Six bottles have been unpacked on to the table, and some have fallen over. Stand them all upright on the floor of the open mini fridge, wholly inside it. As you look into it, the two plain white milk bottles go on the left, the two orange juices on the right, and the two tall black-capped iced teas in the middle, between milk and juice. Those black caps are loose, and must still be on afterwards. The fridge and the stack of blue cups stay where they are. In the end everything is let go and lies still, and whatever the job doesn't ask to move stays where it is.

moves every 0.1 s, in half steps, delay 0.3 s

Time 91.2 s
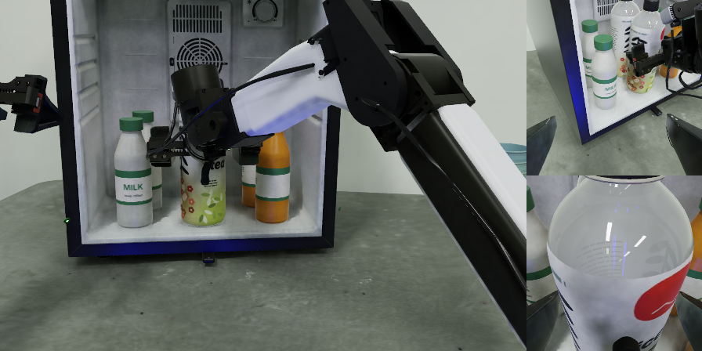C515 R474549467485532593599501515088 L428523415537536585592501460087

R511454445
R511452443
R511452443
R508468464
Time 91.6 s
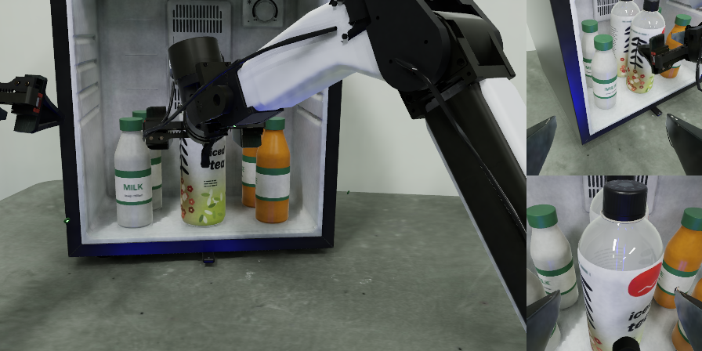C515 R475539457484531594599502516088 L428523415537536585592501460087

R506486485
R506500497
R504498497
R504496497
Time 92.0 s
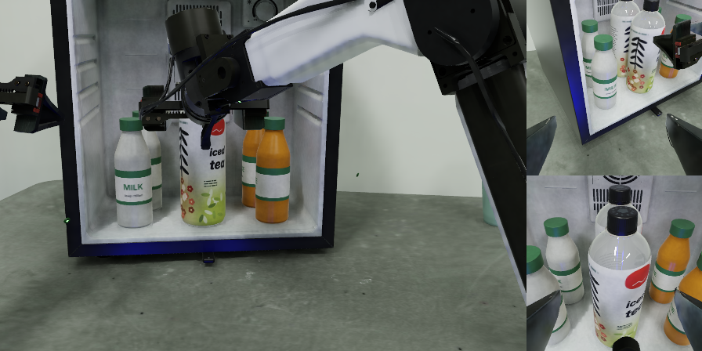C515 R475533450484530594599502516088 L428523415537536585592501460087

R504496499
R502494498
R502494498
R500494500
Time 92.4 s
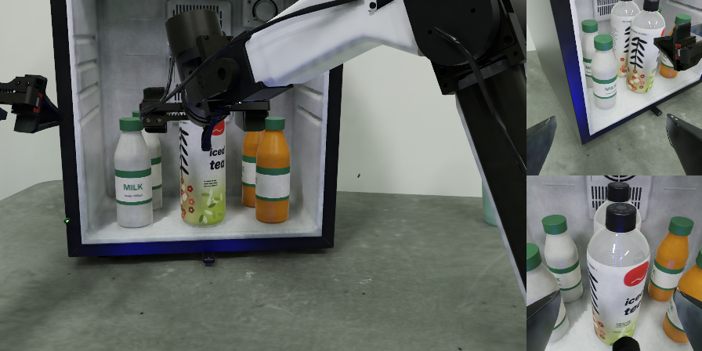C515 R476534450485531594599502515088 L428523415537536585592501460087

R500498500
hold
hold
hold
